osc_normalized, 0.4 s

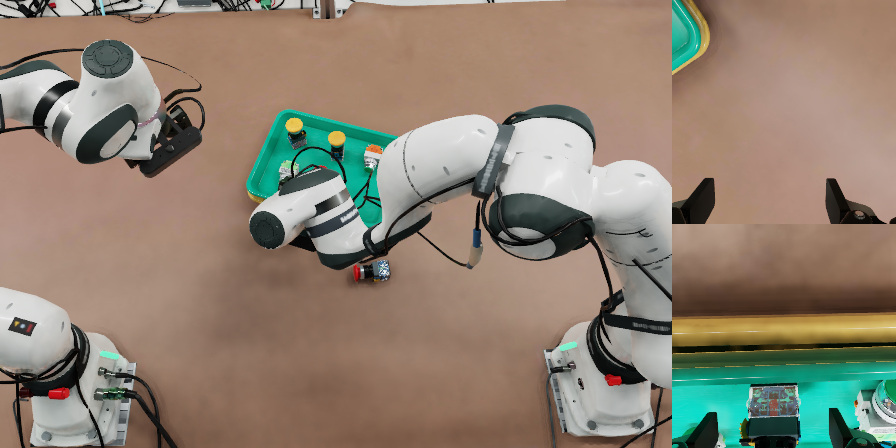R 388 27 59, 65 -23 -73, 33 94 0, 81. L 384 339 223, 19 9 -98, -63 78 -5, 79. Camera -242 -20 1168, 43 1 -90, -2 -100 -2

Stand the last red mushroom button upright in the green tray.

[-0.259, 0.096, 0.299, 0.000, 0.000, 0.000, -0.80, 0.000, 0.000, 0.000, 0.000, 0.000, 0.000, -0.80]
